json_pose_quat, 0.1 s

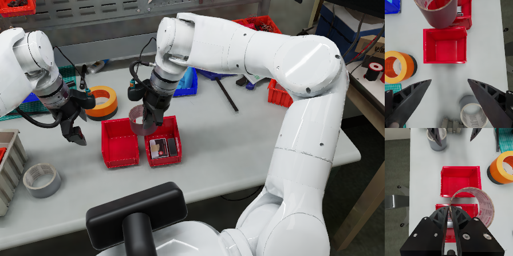R 484 -104 136, 9 35 -93, 98 -21 1, 3. L 533 60 126, 8 -20 -98, -97 21 -13, 73. Camera -161 17 828, 62 -26 -74, -38 -93 0
{"right": {"position": [0.484, -0.104, 0.136], "rotation": [0.110, -0.765, -0.617, -0.146], "gripper": 0.003}, "left": {"position": [0.533, 0.060, 0.126], "rotation": [0.030, 0.618, -0.778, 0.105], "gripper": 0.073}}

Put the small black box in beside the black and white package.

{"right": {"position": [0.493, -0.049, 0.135], "rotation": [0.111, -0.763, -0.619, -0.148], "gripper": 0.000}, "left": {"position": [0.541, 0.094, 0.129], "rotation": [0.029, 0.622, -0.776, 0.104], "gripper": 0.072}}
